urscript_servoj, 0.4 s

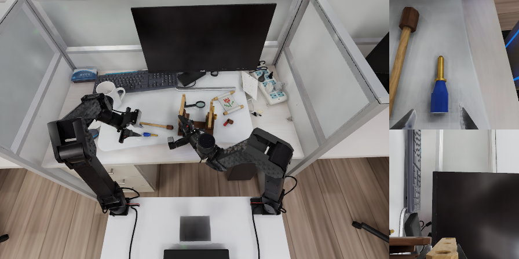R joints 57 106 39 71 23 -94, 316 55 128, 83 56 4, -5 0 100, 22. L joints 11 101 70 -66 41 106, 304 242 45, -2 -67 -74, -100 3 -1, 40. Camera -140 -10 833, 50 1 -87, 0 -100 -1
servoj([0.9993, 1.8501, 0.6813, 1.2393, 0.4082, -1.6487]) # right
rq_move(191) # right
servoj([0.1981, 1.7618, 1.2253, -1.1588, 0.7204, 1.8494]) # left
rq_move(139) # left

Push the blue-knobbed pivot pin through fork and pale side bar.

rq_move(228) # right
servoj([0.1727, 1.7863, 1.1730, -1.0599, 0.7317, 1.8254]) # left
rq_move(138) # left
